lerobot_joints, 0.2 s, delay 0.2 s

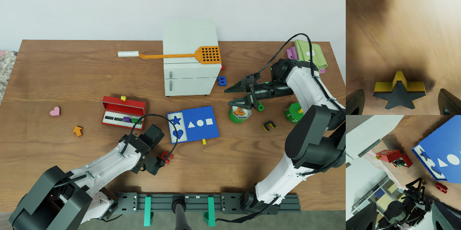R joints -12 118 90 -78 -58 16, 368 -184 168, 4 86 -51, -59 -39 -71, 49. L joints -38 85 34 -42 -12 82, 171 167 22, 9 20 -98, -87 49 2, 68. Camera 67 33 794, 34 -1 -94, 0 -100 1
{"right_j1.pos": -11.5, "right_j2.pos": 117.6, "right_j3.pos": 90.5, "right_j4.pos": -78.4, "right_j5.pos": -58.5, "right_j6.pos": 16.4, "right_grip.pos": 54, "left_j1.pos": -38.1, "left_j2.pos": 85.0, "left_j3.pos": 34.3, "left_j4.pos": -42.0, "left_j5.pos": -12.2, "left_j6.pos": 81.8, "left_grip.pos": 75}

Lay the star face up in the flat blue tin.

{"right_j1.pos": -11.5, "right_j2.pos": 117.6, "right_j3.pos": 90.5, "right_j4.pos": -78.4, "right_j5.pos": -58.5, "right_j6.pos": 16.4, "right_grip.pos": 56, "left_j1.pos": -37.9, "left_j2.pos": 85.4, "left_j3.pos": 34.3, "left_j4.pos": -41.7, "left_j5.pos": -11.8, "left_j6.pos": 82.0, "left_grip.pos": 76}
